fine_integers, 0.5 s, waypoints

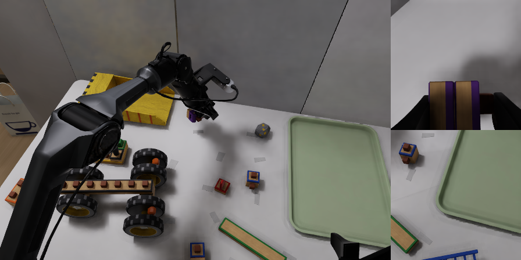R 195 -243 216, 68 22 -70, 31 -95 -1, 100. L 536 96 75, 30 -25 -92, -63 -78 1, 42. Camera -20 -9 693, 61 14 -78, 22 -97 0
19484,-24327,21604,-27538,-4324,-11515,9950,53620,9608,7473,27772,-9848,5702,4238

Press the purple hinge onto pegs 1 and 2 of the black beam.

19497,-24294,21599,-27524,-4324,-11507,9980,51569,9857,6990,24451,-14371,6241,0
